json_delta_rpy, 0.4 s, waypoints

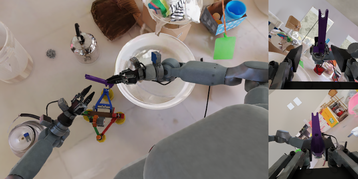R 419 39 430, 15 97 19, 79 0 -61, 20. L 421 125 410, 30 -89 34, -80 -4 60, 59. Camera 110 68 1198, 28 -14 -95, -44 -90 0

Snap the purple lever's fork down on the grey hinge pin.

{"right": {"position": {"x": -17.3, "y": 0.3, "z": 58.5}, "rotation": {"roll": -15.8, "pitch": -33.2, "yaw": 19.2}, "grip": 0.00}, "left": {"grip": 0.59}}
